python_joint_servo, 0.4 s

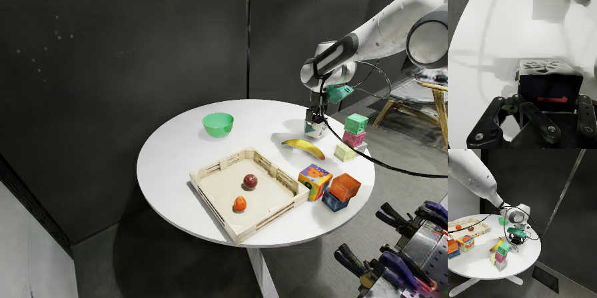R joints -12 59 -14 -71 12 127 -32, 687 -289 58, -4 -3 -100, -9 100 -3, 69. Camera 194 525 566, 69 -43 -59, -56 -82 -5
arm.servo_j([-0.214, 1.029, -0.251, -1.240, 0.211, 2.222, -0.558])
arm.gripper.move(0.069)

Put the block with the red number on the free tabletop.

arm.servo_j([-0.240, 1.049, -0.225, -1.225, 0.245, 2.250, -0.572])
arm.gripper.move(0.029)
